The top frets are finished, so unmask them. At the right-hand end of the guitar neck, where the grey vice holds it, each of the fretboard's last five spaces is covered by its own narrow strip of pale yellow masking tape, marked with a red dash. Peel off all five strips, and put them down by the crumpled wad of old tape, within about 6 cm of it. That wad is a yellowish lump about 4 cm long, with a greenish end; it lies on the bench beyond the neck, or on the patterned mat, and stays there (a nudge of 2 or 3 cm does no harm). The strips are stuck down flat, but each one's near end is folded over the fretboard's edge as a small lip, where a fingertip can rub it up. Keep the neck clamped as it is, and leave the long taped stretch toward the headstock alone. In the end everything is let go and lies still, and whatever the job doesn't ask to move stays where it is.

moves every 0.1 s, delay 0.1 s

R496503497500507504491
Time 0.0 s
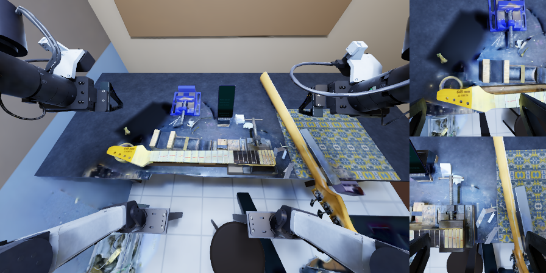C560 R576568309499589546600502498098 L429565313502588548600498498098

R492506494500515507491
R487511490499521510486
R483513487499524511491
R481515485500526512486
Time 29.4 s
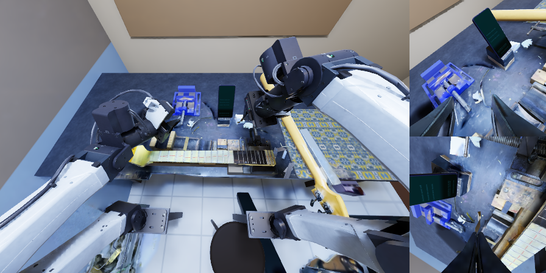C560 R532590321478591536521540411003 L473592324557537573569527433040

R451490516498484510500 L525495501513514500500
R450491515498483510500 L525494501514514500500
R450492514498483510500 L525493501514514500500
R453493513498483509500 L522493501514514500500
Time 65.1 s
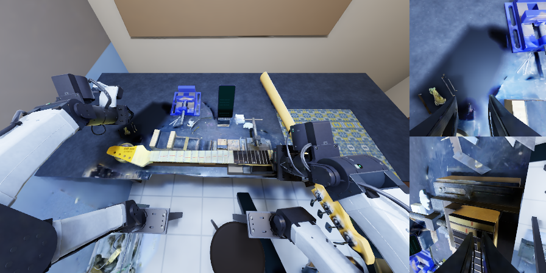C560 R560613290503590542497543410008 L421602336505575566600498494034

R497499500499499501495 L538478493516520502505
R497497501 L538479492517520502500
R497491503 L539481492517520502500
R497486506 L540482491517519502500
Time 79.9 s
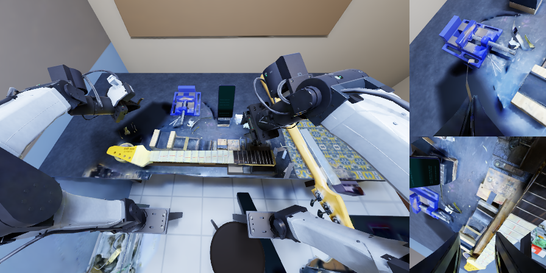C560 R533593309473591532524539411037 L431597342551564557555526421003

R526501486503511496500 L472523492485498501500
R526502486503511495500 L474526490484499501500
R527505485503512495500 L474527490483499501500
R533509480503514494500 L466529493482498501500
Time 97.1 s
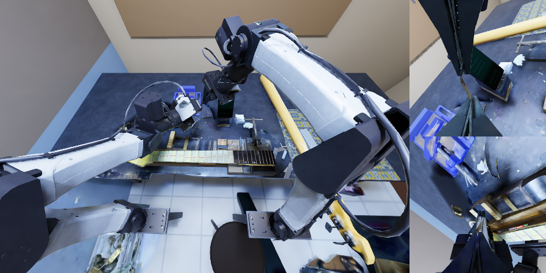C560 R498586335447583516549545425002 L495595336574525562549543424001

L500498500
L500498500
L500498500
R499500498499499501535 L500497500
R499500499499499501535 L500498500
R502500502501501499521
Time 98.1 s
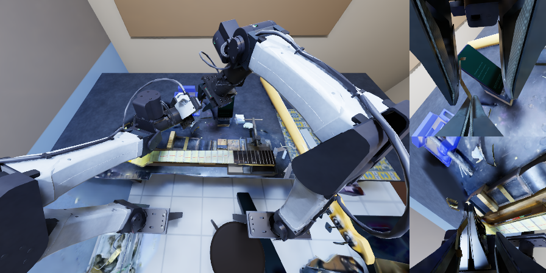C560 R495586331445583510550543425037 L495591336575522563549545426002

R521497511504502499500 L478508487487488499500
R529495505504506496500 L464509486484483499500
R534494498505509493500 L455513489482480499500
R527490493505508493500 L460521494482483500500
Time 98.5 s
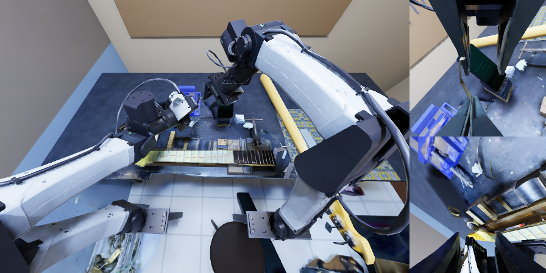C560 R502588334448585514548542423037 L490587332571523567556540427002

R531482490507510493500 L457529497480483501500
R536481488507511493500 L456532496479484501500
R538486487505512493500 L457529496481485500500
R541486487505513492500 L456526495482484500500
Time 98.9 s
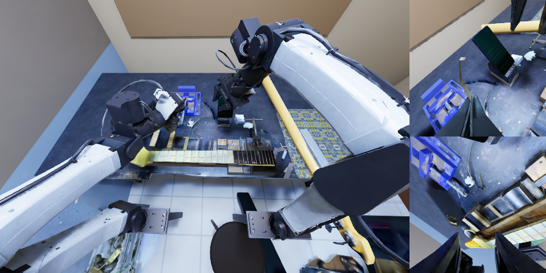C560 R511586330456587521546542422037 L478589332560531574567531433002

R542487485505514491500 L456525495482484499500
R538490484504513491500 L459524496483486500500
R537489483504513491500 L457523497483485499500
R535489484504514491500 L456520498483485499500
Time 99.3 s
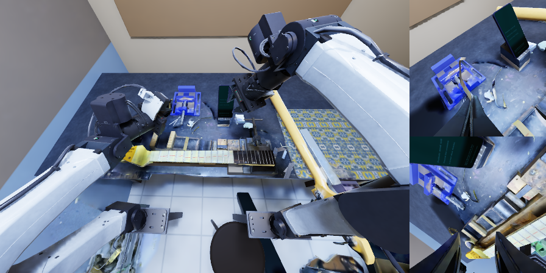C560 R522583326466589529540542419037 L465593331549541577577522440002

R531492486503513491500 L461513499485486499500
R528493488503514491500 L460509499486486499500
R526494489503515490500 L459511499485486498500
R523496490503514491500 L461513499486487498500
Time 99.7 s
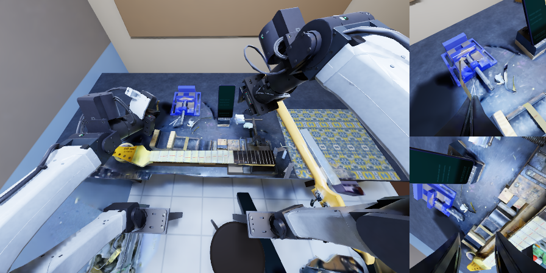C560 R530581323477591536535542416037 L452595332538550578586514450002

R517496492503511494500 L461516499485487498500
R510496494502507496500 L460520499483487498500
R505496495501504498500 L464519499484488498500
R503496496501503499500 L461519499484486497500
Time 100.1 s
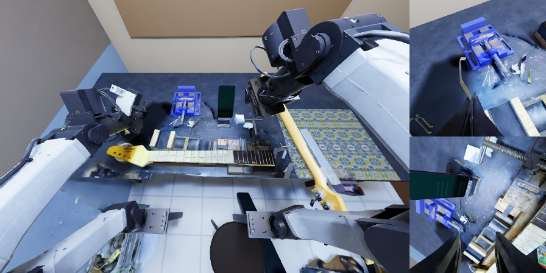C560 R535581322485591539530541414037 L439597333527557577592508462002

R502496496 L460521498484486497500
R502496496 L462521499485486498500
R501496496 L460523498484486498500
R501497496 L459525498484485498500
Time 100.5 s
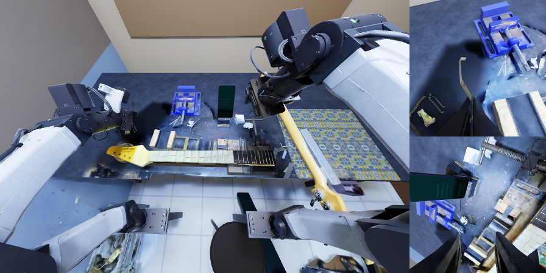C560 R535580322486591539529541414037 L428600334519565573596502474002

R501498498 L462523498485486498500
L461527497484485498500
L461530496484485498500
L464528496485486498500
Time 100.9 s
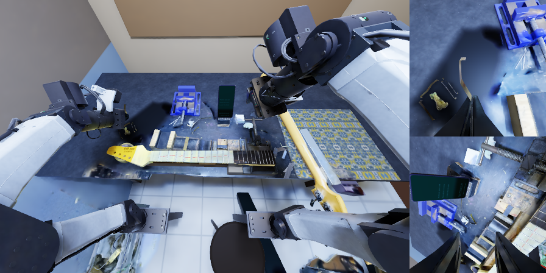C560 R535579321487591540528542414037 L417604334510573567599498487002

L464532495484485498500
L464535495484484498500
L467533496485485498500
L468539494484484498500
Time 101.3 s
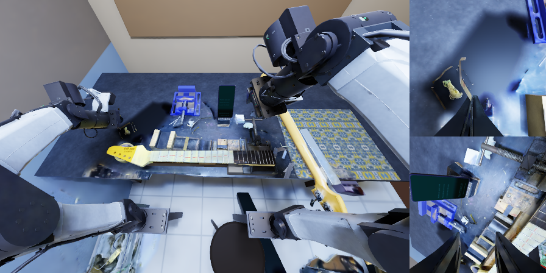C560 R535579321487591540528542414037 L407612335503580559600496500002

L470542494484483498500
L473539494485485498500
L476540493485484498500
L479536493486484499500
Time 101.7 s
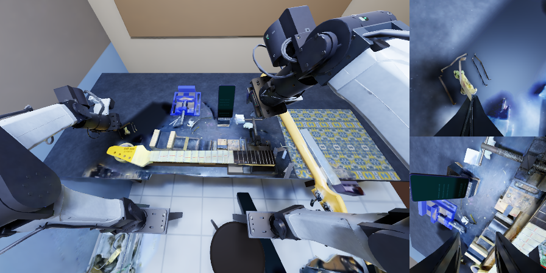C560 R535579321487591540528542414037 L400622335497587549599495514002

L482535493487485499500
L486528493489488499500
L489525494489488499500
L491522495489488499500
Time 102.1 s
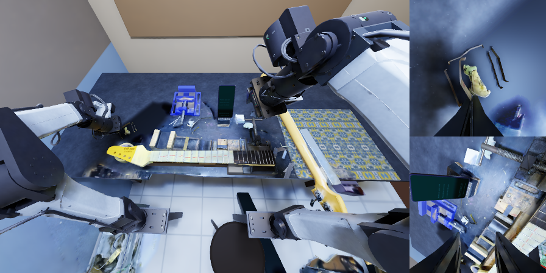C560 R535579321487591540528542414037 L396629335493591540596495526002

L492523494488489499500
L495525491487490499500
L498524489487491498500
L498523489489493499500
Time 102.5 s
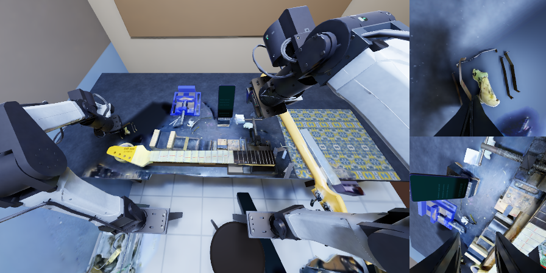C560 R535579321487591540528542414037 L393632336490593535593497536002

L498522489491495499500
L498523489492497499500
L499521490493498499500
L499520490493499499500
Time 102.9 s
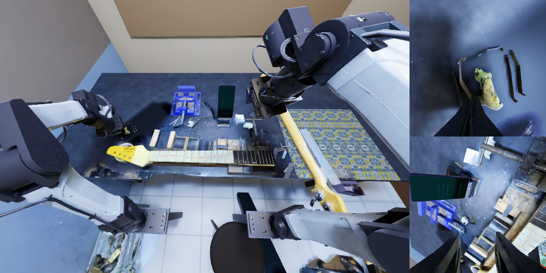C560 R535580321487591540528542414037 L393635336489594532592497539002

L499518490494499500500
L499518490493499499500
L500518489493499499500
L500518488493499499500
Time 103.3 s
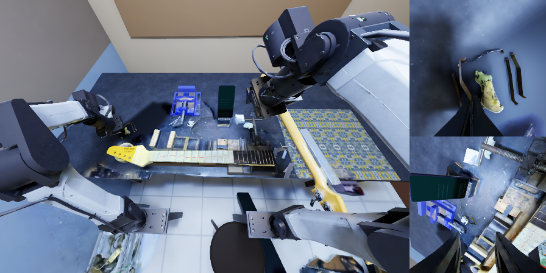C560 R535580321487591540528542414037 L393635336489594532592497539002

L500515489494499499500
L501510491495499499500
L502507493496500499500
L502504495
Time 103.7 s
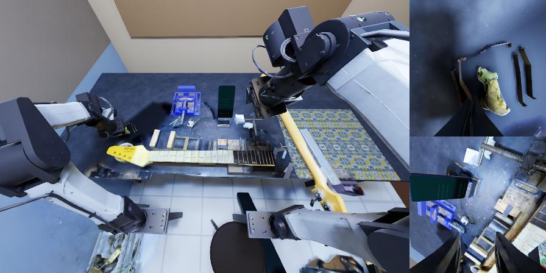C560 R535580321487591540528542414037 L393638335489595529592499540002

L501502496
L501501498
hold
hold
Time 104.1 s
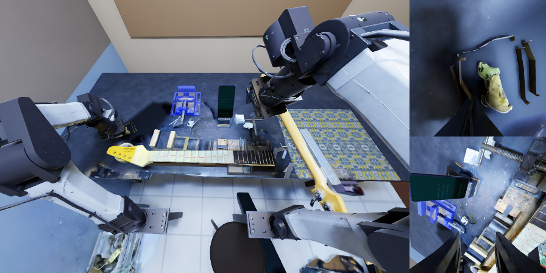C560 R535580321487591540528542414037 L393639333490596527592499540002

hold
L500500500500500500514
L500499500500500500510
L500494500500500500505
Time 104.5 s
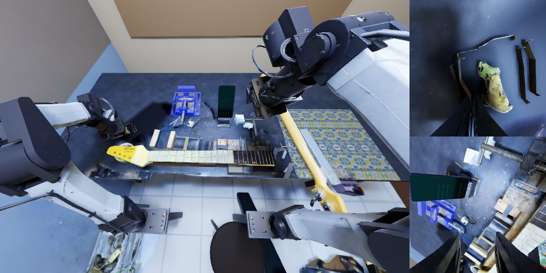C560 R535580321487591540528542414037 L393639333490596526592499540010

L501489500
L501478500
L500467502
L499450504504500502532
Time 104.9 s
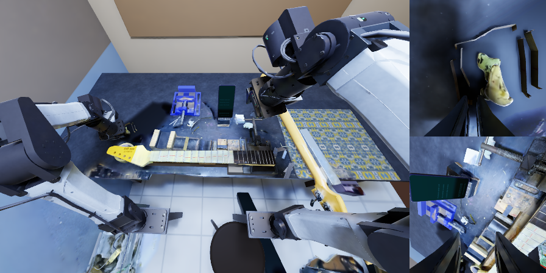C560 R535580321487591540528542414037 L394640331492597523592499540012

L498435506506500503532
L500424504506500503534
L503420501505499503518
L507426497503500502509
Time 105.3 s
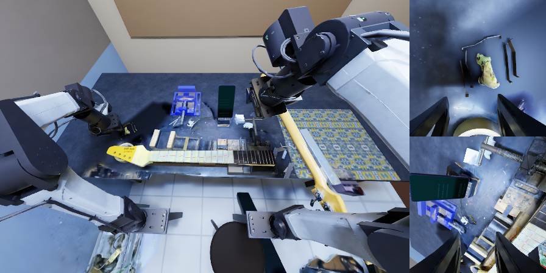C560 R535580321487591540528542414037 L394625332491596525592499540055

L511432493
L510452492
L507469493
L505481495
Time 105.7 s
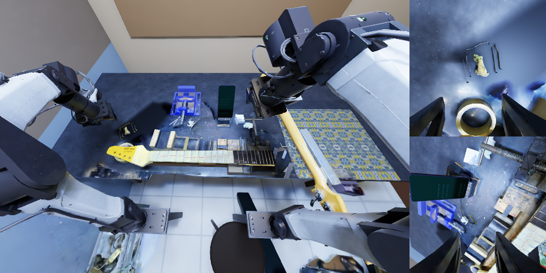C560 R535580321487591540528542414037 L395610332490596525592499539060

L502483498
L501482502504499502500
L500482503505499502500
L499482504505499502500
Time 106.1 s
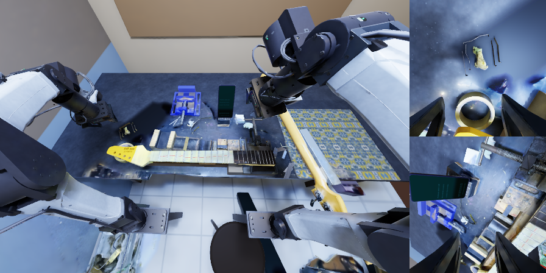C560 R535580321487591540528542414037 L396610330491597522592499539060

L499484504505499502500
L499491503503499501500
L500498501
L500502501
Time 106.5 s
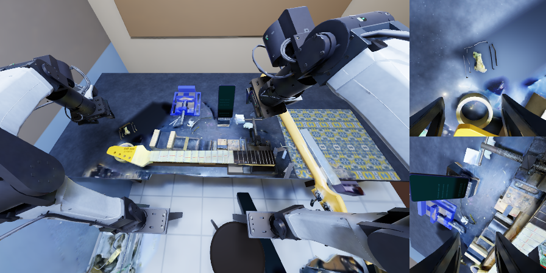C560 R535580321487591540528542414037 L396605331489596527591499540060

L500503501
L500503501
L500503501
L500503501
L500503500
L499502500
L499502500
L499502500
L499502500
L499502500
L500502500
L500502501
L499502500
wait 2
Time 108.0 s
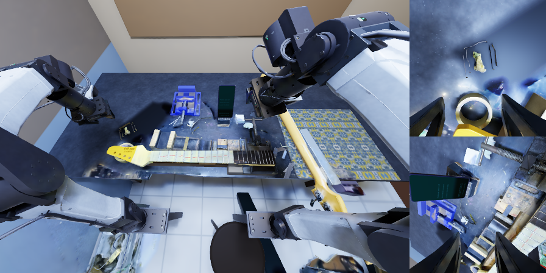C560 R535580321487591540528542414037 L396605331489596527591499541060

hold
hold
hold
hold
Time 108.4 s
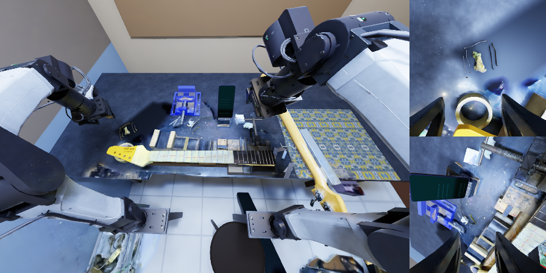C560 R535580321487591540528542414037 L396605331489596527591499541060

hold
hold
hold
hold
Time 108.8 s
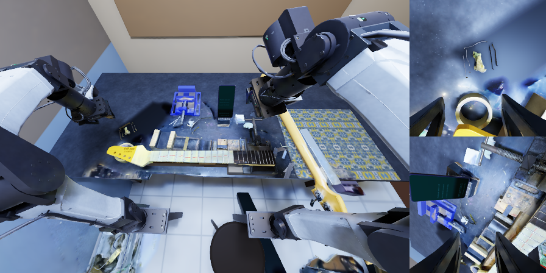C560 R535580321487591540528542414037 L396605331489596527591499541060

hold
hold
hold
hold
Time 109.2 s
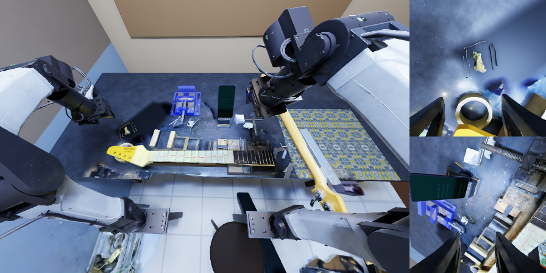C560 R535580321487591540528542414037 L396605331489596527591499541060

done
